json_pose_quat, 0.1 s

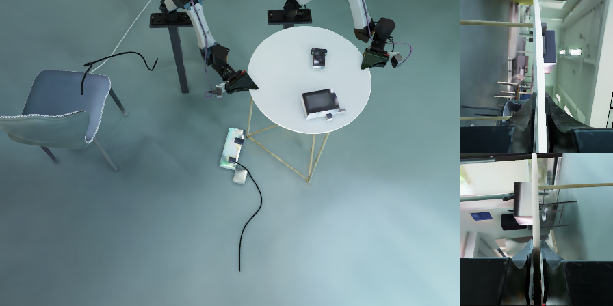R 496 91 720, 76 64 -11, -10 -4 -99, 7. L 406 550 716, 94 -33 -3, 6 6 100, 8. Camera 1505 10 2195, -44 -1 -90, 2 100 -2
{"right": {"position": [0.496, 0.091, 0.720], "rotation": [0.612, -0.669, 0.324, -0.271], "gripper": 0.007}, "left": {"position": [0.406, 0.550, 0.716], "rotation": [0.581, 0.570, 0.438, 0.381], "gripper": 0.008}}

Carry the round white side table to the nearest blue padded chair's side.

{"right": {"position": [0.496, 0.094, 0.757], "rotation": [0.640, -0.643, 0.302, -0.292], "gripper": 0.000}, "left": {"position": [0.408, 0.557, 0.744], "rotation": [0.580, 0.576, 0.414, 0.400], "gripper": 0.000}}
